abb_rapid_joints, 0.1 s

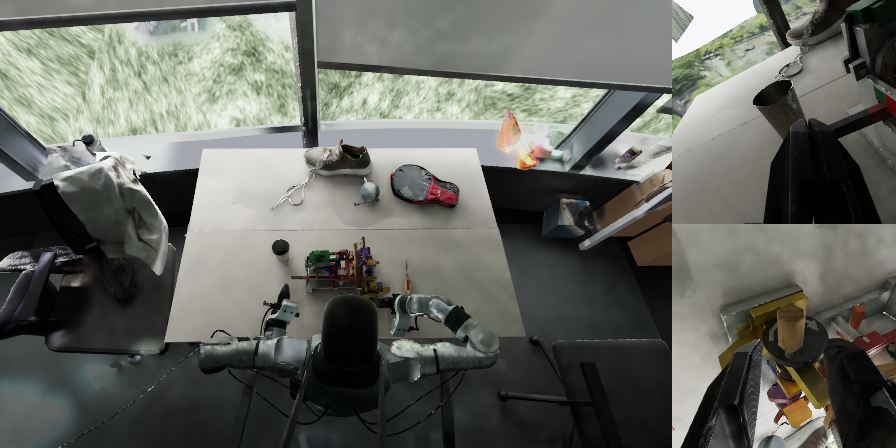R joints -56 -97 62 -35 -38 -34 20, 193 -114 95, 20 51 -84, -10 86 50, 34. L joints 9 87 -53 -40 -16 -18 70, 211 189 119, 100 -4 -9, -8 -89 -45, 0. Camera -92 37 1154, 46 1 -89, 7 -100 2
T_ROB_R: MoveAbsJ [-56.3,-97.0,61.9,-34.9,-38.1,-34.2,20.5], vmax, fine, tool0;
T_ROB_R: g_MoveTo 33.7;
T_ROB_L: MoveAbsJ [8.9,87.0,-53.1,-40.0,-16.3,-17.8,70.1], vmax, fine, tool0;
T_ROB_L: g_MoveTo 0.0;

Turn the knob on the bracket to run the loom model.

T_ROB_R: MoveAbsJ [-55.5,-92.2,63.3,-34.3,-39.7,-31.2,23.6], vmax, fine, tool0;
T_ROB_R: g_MoveTo 32.3;
